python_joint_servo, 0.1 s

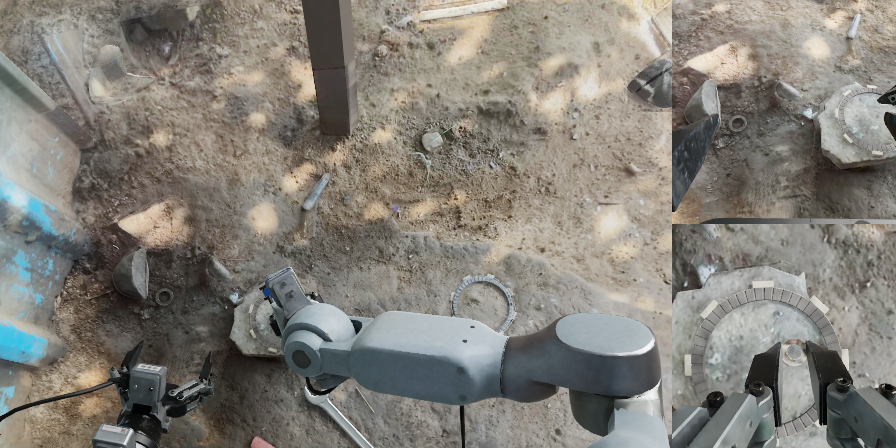R joints -19 71 -69 83 93 -23 48, 385 55 77, 33 19 -93, 49 -87 0, 16. L joints 115 -72 -29 -122 -12 15 -3, 297 211 230, 79 -12 -60, -15 -99 0, 101. Camera 178 -25 1222, 30 0 -96, -1 -100 0
right.servo_j([-0.325, 1.243, -1.210, 1.453, 1.629, -0.406, 0.830])
right.gripper.move(0.016)
left.servo_j([1.999, -1.260, -0.502, -2.131, -0.206, 0.263, -0.053])
left.gripper.move(0.101)

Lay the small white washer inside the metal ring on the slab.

right.servo_j([-0.345, 1.275, -1.222, 1.393, 1.607, -0.383, 0.805])
right.gripper.move(0.000)
